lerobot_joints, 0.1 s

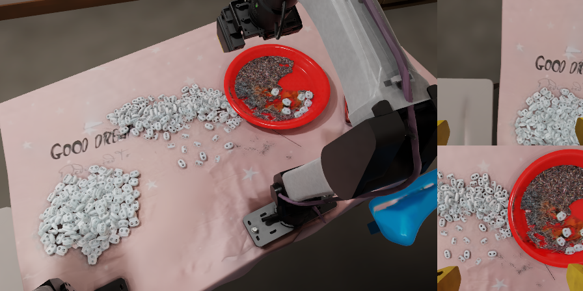R joints -7 74 88 -82 -3 -3, 260 -253 262, 39 1 -92, -5 -100 -4, 73. L joints 12 78 99 -83 6 11, 281 272 305, 49 -1 -87, 0 -100 1, 94. Camera -120 0 699, 42 -21 -88, -44 -90 0
{"right_j1.pos": -7.4, "right_j2.pos": 73.9, "right_j3.pos": 88.0, "right_j4.pos": -81.5, "right_j5.pos": -3.4, "right_j6.pos": -3.1, "right_grip.pos": 78, "left_j1.pos": 12.2, "left_j2.pos": 78.1, "left_j3.pos": 99.5, "left_j4.pos": -82.8, "left_j5.pos": 6.3, "left_j6.pos": 10.5, "left_grip.pos": 100}

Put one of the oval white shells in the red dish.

{"right_j1.pos": 5.3, "right_j2.pos": 68.0, "right_j3.pos": 71.5, "right_j4.pos": -76.0, "right_j5.pos": 5.0, "right_j6.pos": 31.8, "right_grip.pos": 51, "left_j1.pos": 12.2, "left_j2.pos": 78.1, "left_j3.pos": 99.5, "left_j4.pos": -82.8, "left_j5.pos": 6.3, "left_j6.pos": 10.5, "left_grip.pos": 100}
